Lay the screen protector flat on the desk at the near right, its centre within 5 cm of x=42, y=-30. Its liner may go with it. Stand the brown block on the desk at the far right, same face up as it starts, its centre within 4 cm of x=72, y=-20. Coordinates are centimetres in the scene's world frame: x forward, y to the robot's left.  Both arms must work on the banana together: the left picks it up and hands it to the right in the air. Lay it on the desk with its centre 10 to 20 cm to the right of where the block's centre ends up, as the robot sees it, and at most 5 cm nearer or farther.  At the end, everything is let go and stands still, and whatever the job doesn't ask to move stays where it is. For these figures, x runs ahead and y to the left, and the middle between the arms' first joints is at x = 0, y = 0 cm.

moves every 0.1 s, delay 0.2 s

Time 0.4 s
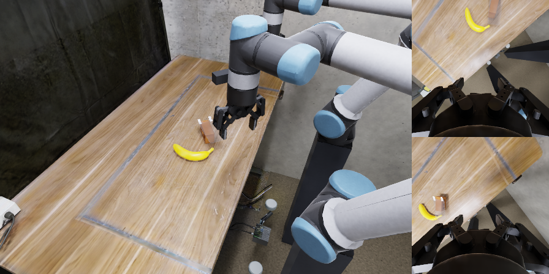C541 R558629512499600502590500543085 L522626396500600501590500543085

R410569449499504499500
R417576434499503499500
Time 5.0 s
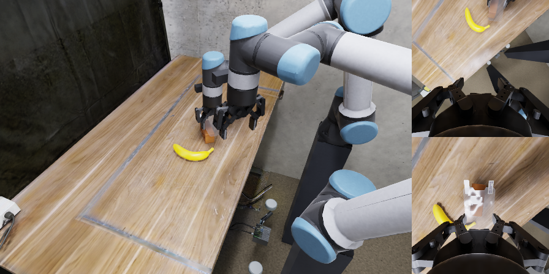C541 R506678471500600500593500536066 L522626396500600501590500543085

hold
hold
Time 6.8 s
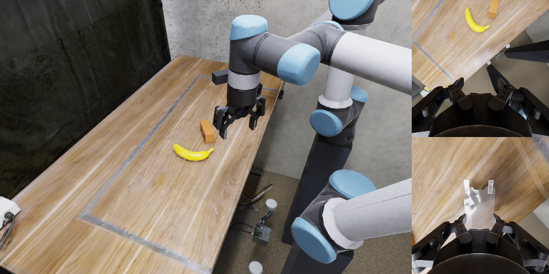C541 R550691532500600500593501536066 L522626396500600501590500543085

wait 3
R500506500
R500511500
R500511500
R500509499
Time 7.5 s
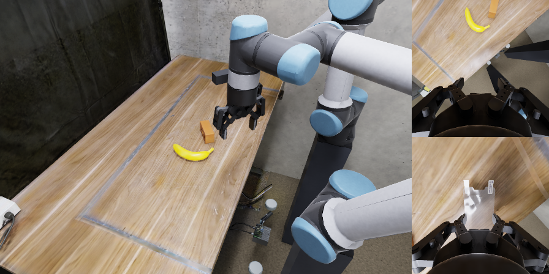C541 R550692532499600500593501536066 L522626396500600501590500543085

R500510499
R501511499
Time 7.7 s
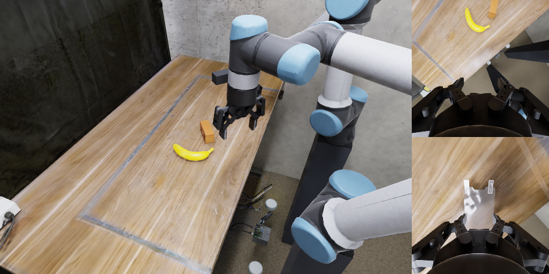C541 R550694532499600500593501536066 L522626396500600501590500543085

R501510499
R501506499500500499519
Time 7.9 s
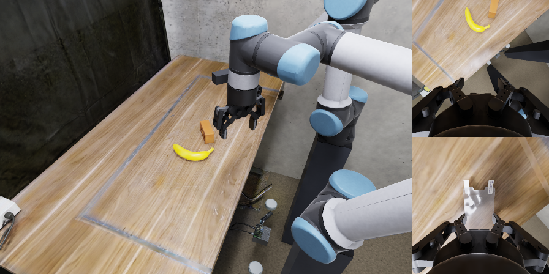C541 R550695532499600500593501536066 L522626396500600501590500543085

R500505499500500499519
R500503499500500499519
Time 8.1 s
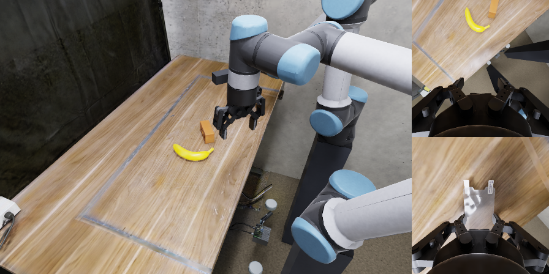C541 R550697532499600500593501536066 L522626396500600501590500543085

R500502500500500500511
R500495500
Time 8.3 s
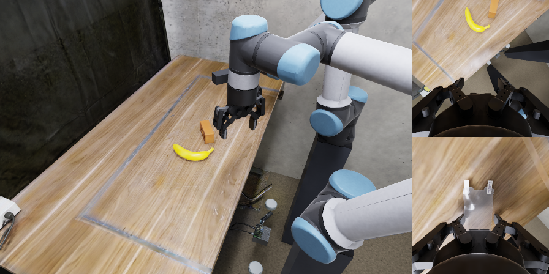C541 R550697532500600500593500536079 L522626396500600501590500543085

R500489500
R499484500
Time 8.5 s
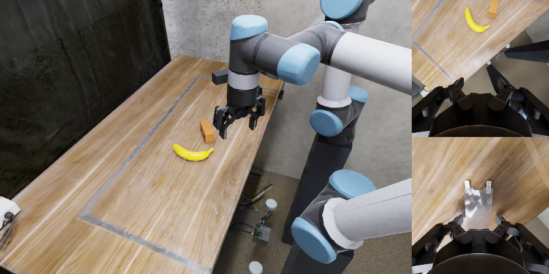C541 R550697532500600500593500536085 L522626396500600501590500543085

R499483500
R499483500
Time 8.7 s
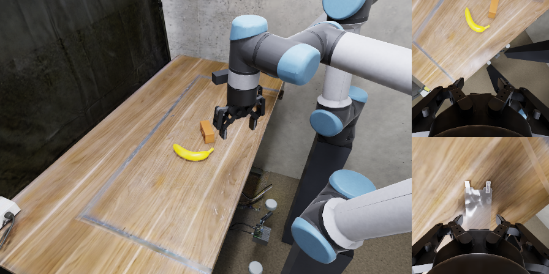C541 R550695532500600500593500536085 L522626396500600501590500543085

R499488500
R499494501
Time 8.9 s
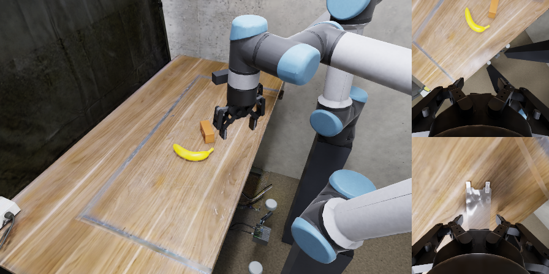C541 R551692531500600500593500536085 L522626396500600501590500543085

R499498501
R498499501
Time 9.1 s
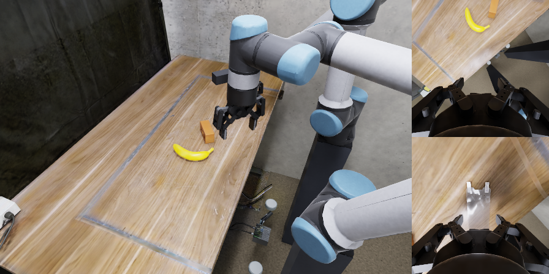C541 R551690531500600500593500536085 L522626396500600501590500543085

R498499501
R499499501
R500499500
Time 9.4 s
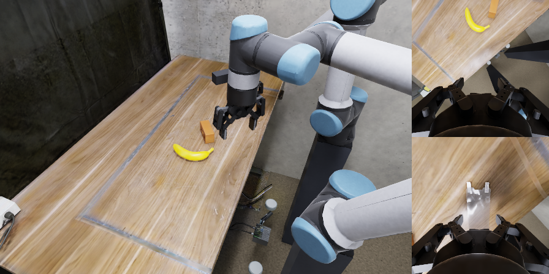C541 R550690532500600500593500536085 L522626396500600501590500543085

hold
hold
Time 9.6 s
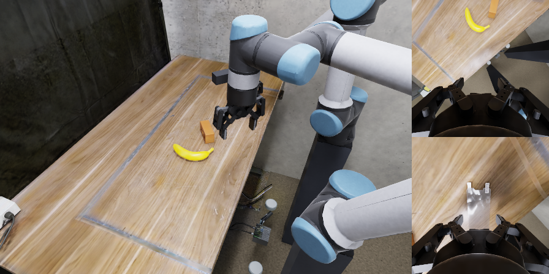C541 R550690532500600500593500536085 L522626396500600501590500543085

hold
R495499498
R483497492500501500500
R465494481500502500500
R449492468499503500500
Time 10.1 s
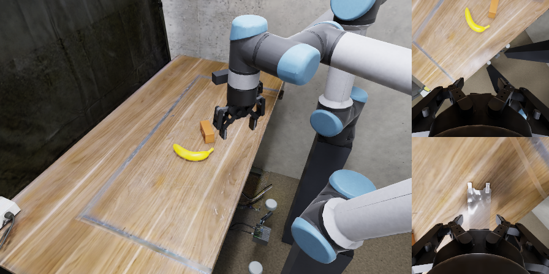C541 R549690531500600500593500536085 L522626396500600501590500543085

R438490455499504500500
R433489443500504499500
